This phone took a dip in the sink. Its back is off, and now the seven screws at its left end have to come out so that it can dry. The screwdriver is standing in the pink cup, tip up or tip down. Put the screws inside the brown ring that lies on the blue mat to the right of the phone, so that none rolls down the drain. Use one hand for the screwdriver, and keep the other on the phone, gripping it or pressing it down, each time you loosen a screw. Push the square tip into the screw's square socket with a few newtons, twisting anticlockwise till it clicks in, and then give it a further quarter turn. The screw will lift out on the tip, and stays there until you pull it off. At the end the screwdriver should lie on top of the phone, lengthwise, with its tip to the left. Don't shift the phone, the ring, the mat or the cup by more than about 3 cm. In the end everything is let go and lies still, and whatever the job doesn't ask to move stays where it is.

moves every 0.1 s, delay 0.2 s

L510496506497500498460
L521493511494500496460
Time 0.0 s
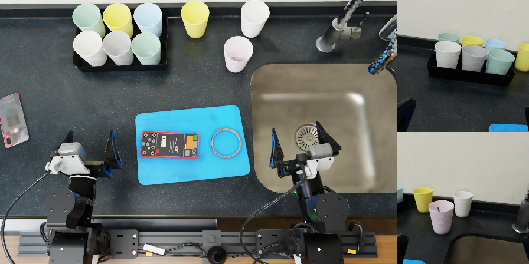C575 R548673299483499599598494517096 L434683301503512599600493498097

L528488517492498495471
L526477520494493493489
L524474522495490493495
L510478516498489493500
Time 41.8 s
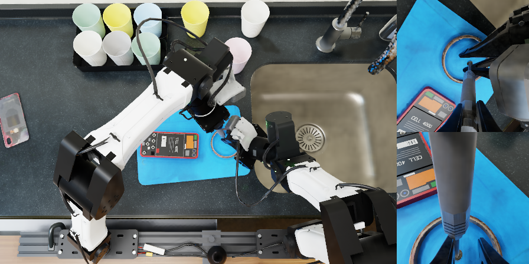C575 R514714303431562537547499588020 L507693307530594483555469422014

R499504497498500499486 L498500499
R500502499
R500502499
R500502499
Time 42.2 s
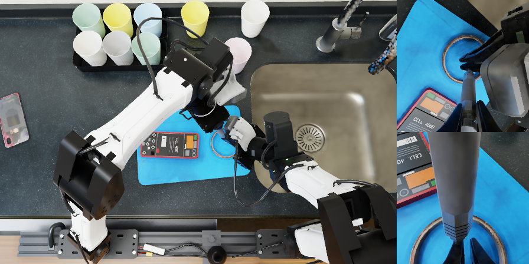C575 R513715303431562537547500588008 L507693307530594483552469421014

R500502499
L499495500501499499490
L498490500502499499490
L497484499504499498490
L496478499505499498490
L494472498506499497490
L493467498508499497490
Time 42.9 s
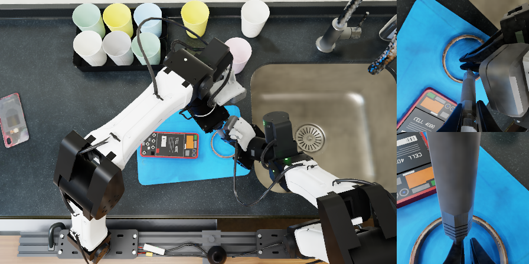C575 R513715303431563536547500588008 L507693307530594483553469421014

R500499499500500500519 L486471497511506498490
R500499499500500500519 L478479496513513500490
R500499500501500501510 L471488493513519503490
L466494492513522505490
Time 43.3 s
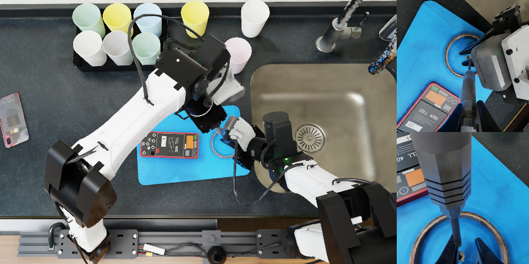C575 R513716303431563536547501588020 L505687306531594489550474417014

L465497492513524507490
L464497493513524507490
L462496494513524507490
L462497493512524507490
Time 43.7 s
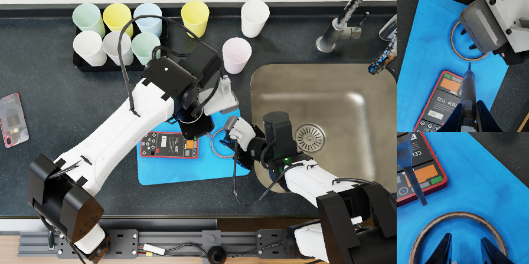C575 R513716303431563536547501588025 L499686304526596493533484407014

R501500498 L462497492511525508490
R501500498 L462498492510525508490
R491495498 L462499492510525509490
R481490497 L462500491509525509490
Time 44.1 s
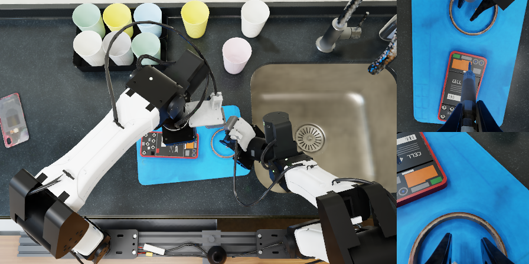C575 R513716303431563536547500588025 L489685301517599499507497400014

R468490497 L463501492508524509490
R462491501 L463503494506523509490
R470493504501504499500 L470503496505518507490
R473497507499506498500 L471506500503516506490
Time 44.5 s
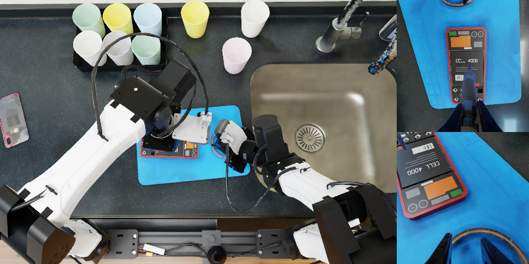C575 R505714300429562533543501590025 L479686299509600503481505402014

R474499509500506498500 L473507502501514505490
R473499509501505499500 L473508503500512504490
R481499510501506499500 L480506501500509503490
R485503510501505499500 L484508500499506503490
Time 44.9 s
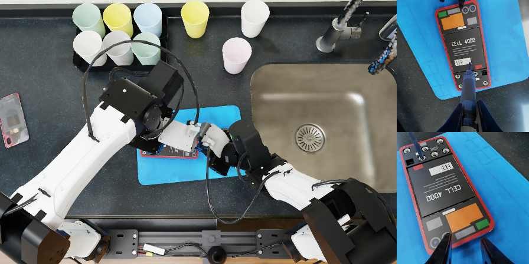C575 R495714298429563533543502590025 L472688299504600504465505406014

R487504510501505499500 L488510500499503502490
R488506509501504499500 L488512500
R491502508501503499500 L490511500
R494502509502503499500 L490511500498499502490
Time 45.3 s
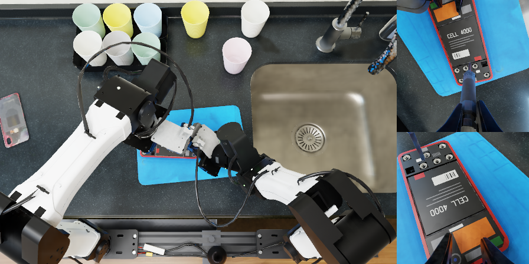C575 R491716298430563534545502589025 L469689300502600503459503409014

R495502509502502499500 L490512501497499502490
R496505508 L490513501497499502490
R496506507 L490513500497499502490
R498509506 L491512500
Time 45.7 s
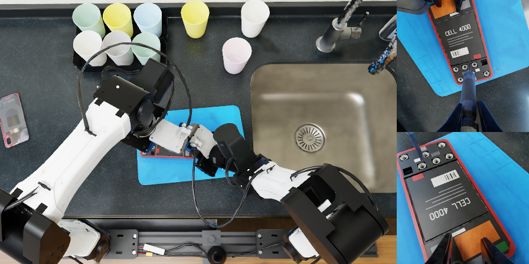C575 R489717299430563534546502589025 L468691301501600501458502409014

R499510504 L492511500
R500510503 L492509499
R501510502499502497500 L493508498
R501510501499502497500 L493508498
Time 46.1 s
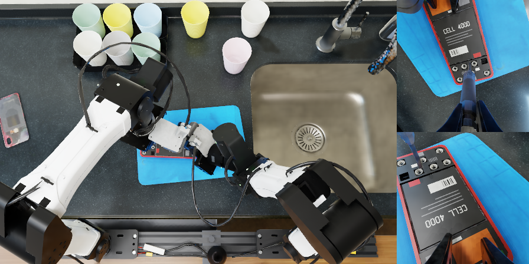C575 R488717300429561536546501589025 L467692301501600500458501409014

R502510501499502497500 L494507498
R502510500498502496500 L494507499
R502510500498501496500 L495505499
R503509500498501497500 L497503499
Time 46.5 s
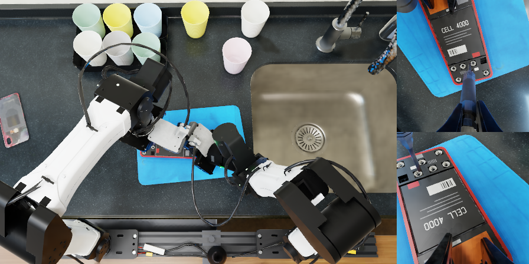C575 R488717300429560536546500589025 L466693301500600500458500409014

R504508499499501497500 L498501499
R505508498499501497500
R505508498499501497500
R505508498499501497500
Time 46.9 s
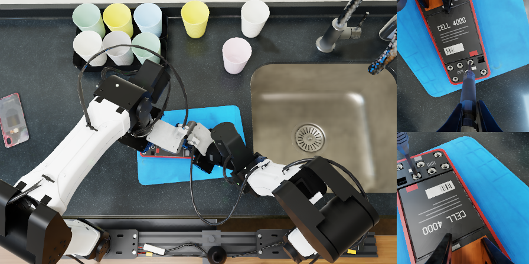C575 R487717301429560536546500589025 L465694301500600499459499409014

R505508498499501497500
R505509498499501497500
R505509498498501497500 L500501501499500501490
R505509498498501497500 L499503501
R505509498499501497500 L499505501498500501490
R505508498499501497500 L500507500497500501490
R505509498498501497500 L500510500496500502490
R505509498498501497500 L500511499496500502490
R505509498499501497500 L500510499496492502490
R505509498499501497500 L499511498496484503490
R505509498498501497500 L499511498496462504490
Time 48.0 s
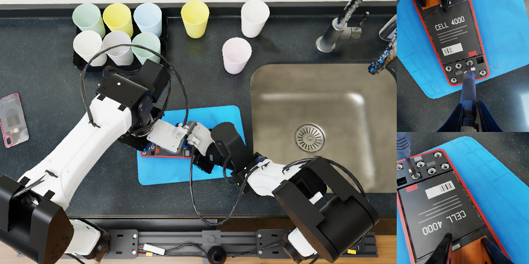C575 R487717301429560536546500589025 L465696301499600497459497409014

R505509498498501497500 L499511498497444505490
R505509498498501497500 L499511497497430506490
R505509498499501497500 L499511497497423506490
R505508498499501497500 L500511497497420506490
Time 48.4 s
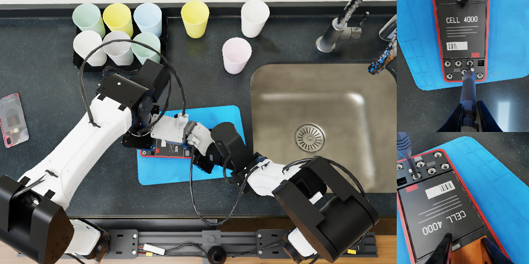C575 R487717301429560536546500589025 L465696301499600497492497400014

R505509498498501497500 L500511497497418506490
R505509498498501497500 L500511497497418506490
R505509498499501497500 L500509496498417505490
R505508498499501497500 L500510496497432505490
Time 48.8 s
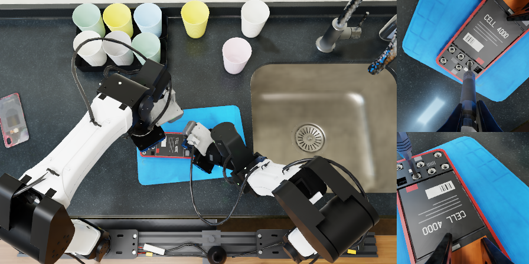C575 R487717301429560536546500589025 L465696301498600497555498417014

R505509498498501497500 L500511495497447505490
R505509498498501497500 L500511495497444505490
R505509498499501497500 L500511495497435505490
R505508498499501497500 L500511495497426506490
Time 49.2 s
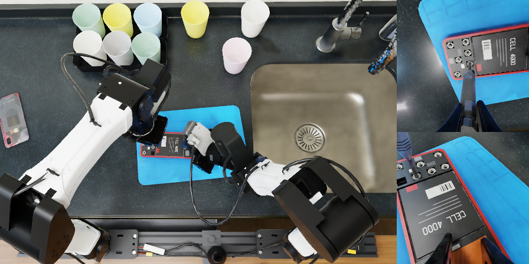C575 R487717301429560536546500589025 L465696301498600496597501476014

R505509498498501497500 L500511495497421506490
R505509498498501497500 L500511495498419506490
R505509498499501497500 L500511495498418506490
R505509498499501497500 L500511495497417506490
